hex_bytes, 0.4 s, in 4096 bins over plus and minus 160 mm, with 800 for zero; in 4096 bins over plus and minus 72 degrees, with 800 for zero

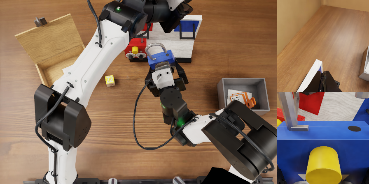R 75 777 362, -10 18 98, 94 -31 15, 76. L 130 610 451, 80 47 36, 41 0 -91, 0. Camera 910, -1 94 33, 100 1 0

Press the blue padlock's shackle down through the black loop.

8948249977F28158D258E7F68008097FE7FB7FDFFF
